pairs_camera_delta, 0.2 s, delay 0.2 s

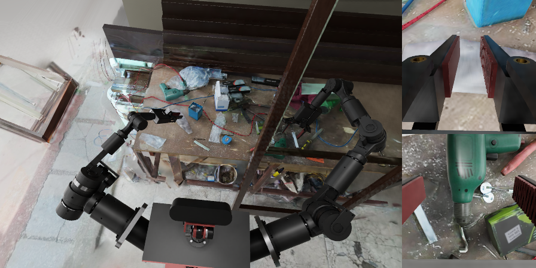R 509 5 1274, -24 64 73, -93 -36 1, 84. L -142 -120 1452, 60 -8 79, 60 70 -38, 21. Camera 1255, 2 -49 -87

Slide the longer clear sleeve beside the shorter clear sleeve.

R: position x=+0 y=+0 z=+0 grip=+1 | L: position x=-1 y=+9 z=+21 rotation rx=+0.3 ry=-0.4 rz=-0.8 grip=-3
